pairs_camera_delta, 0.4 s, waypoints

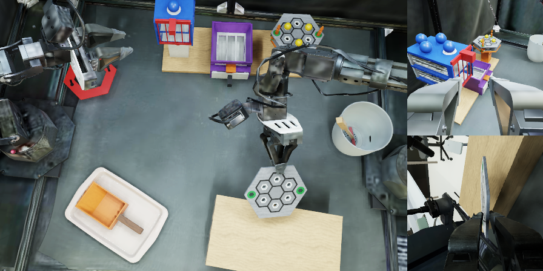R 150 65 733, 1 94 34, -15 -34 93, 4. L -160 -186 731, 87 -30 39, 42 87 -26, 29. Camera 916, 1 -30 -96

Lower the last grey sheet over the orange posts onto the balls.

R: position x=+8 y=-48 z=-23 rotation rx=+27.3 ry=+0.2 rz=+3.0 grip=-4 | L: position x=+0 y=+0 z=+0 grip=+1
